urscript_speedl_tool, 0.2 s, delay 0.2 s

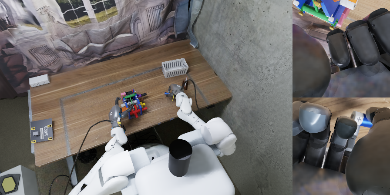R 164 1193 824, -32 94 12, -47 -4 -88, 13, tips -45 -154 229, -44 -176 229, -8 -128 156, 13 -124 144, 20 -139 139. L -134 1083 654, 52 59 62, -79 6 61, 93, tips -70 123 226, -70 230 222, -16 144 139, 0 148 130, 17 150 127. Camera 1238, 0 83 55, 100 0 0

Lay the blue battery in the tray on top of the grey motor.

speedl(in_tool([-0.134, 0.053, -0.004, -0.11, 0.00, -0.23]), a=5) # right
rq_move(255) # right
set_thumb([0.000, 0.000, 0.000]) # right
set_index([0.000, 0.000, 0.000]) # right
set_middle([0.000, 0.000, 0.000]) # right
set_ring([0.000, 0.000, 0.000]) # right
set_little([0.000, 0.000, 0.000]) # right
speedl(in_tool([0.000, 0.000, 0.000, 0.00, 0.00, 0.00]), a=5) # left
rq_move(0) # left
set_thumb([0.000, 0.000, 0.000]) # left
set_index([0.000, 0.000, 0.000]) # left
set_middle([0.000, 0.000, 0.000]) # left
set_ring([0.000, 0.000, 0.000]) # left
set_little([0.000, 0.000, 0.000]) # left
